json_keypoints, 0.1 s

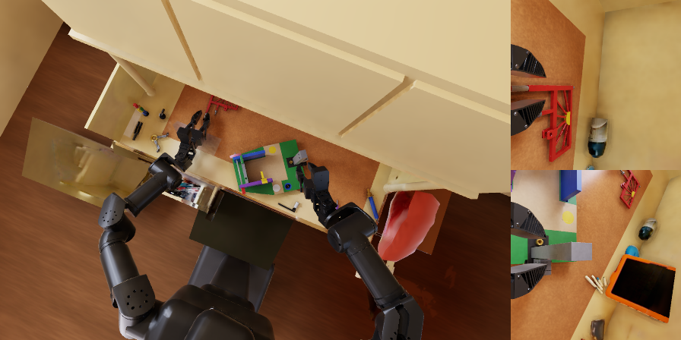R 597 -86 171, 58 41 -71, 58 -82 -1, 31. L 676 399 33, 96 8 -27, 9 -100 3, 27. Camera 413 46 1126, 11 4 -99, 38 -93 0
{"right": {"points": [528.1, -135.3, 255.4, 582.5, -65.1, 170.7, 612.0, -107.0, 170.5]}, "left": {"points": [561.0, 389.4, 65.3, 678.2, 375.4, 33.3, 673.8, 422.6, 31.8]}}

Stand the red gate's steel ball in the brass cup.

{"right": {"points": [528.2, -135.2, 255.4, 582.4, -64.8, 170.7, 612.4, -107.6, 170.4]}, "left": {"points": [564.1, 389.7, 65.2, 681.3, 375.6, 33.3, 677.0, 422.7, 31.9]}}
